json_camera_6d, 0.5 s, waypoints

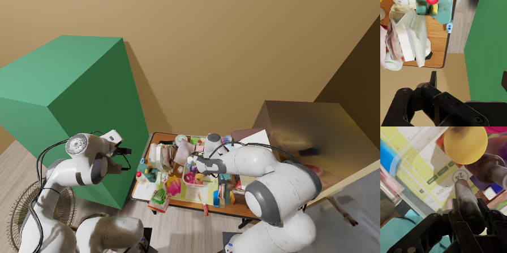R 117 281 1103, -2 66 75, -68 -57 47, 29. L -366 136 858, 0 23 97, -100 -3 0, 88. Camera 1123, 2 -66 -75
{"right": {"position": [0.117, 0.281, 1.103], "rotation": [-0.737, 0.501, -0.454, -0.676, -0.565, 0.473], "gripper": 0.029}, "left": {"position": [-0.366, 0.136, 0.858], "rotation": [-0.027, 0.972, -0.235, -1.000, -0.027, 0.002], "gripper": 0.088}}

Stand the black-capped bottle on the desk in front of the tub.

{"right": {"position": [0.118, 0.221, 1.033], "rotation": [-0.736, 0.495, -0.462, -0.677, -0.560, 0.478], "gripper": 0.000}, "left": {"position": [-0.366, 0.136, 0.858], "rotation": [-0.027, 0.972, -0.235, -1.000, -0.027, 0.002], "gripper": 0.088}}
